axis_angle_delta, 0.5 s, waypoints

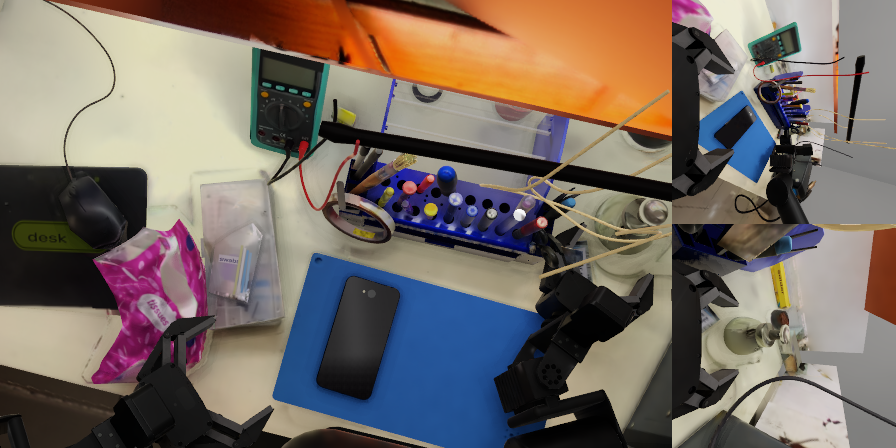R 389 -243 32, 87 -38 -31, -41 -91 -1, 93. L 155 145 148, 68 -61 -41, -67 -75 1, 104. Camera 183 57 1051, 15 4 -99, 25 -97 0

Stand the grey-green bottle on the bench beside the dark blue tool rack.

right position: -3.0 -0.9 0.9; rotation: -0.50 0.19 -0.85 1.3; gripper: 9.2
left rotation: -0.35 -0.87 -0.36 0.1; gripper: 10.4
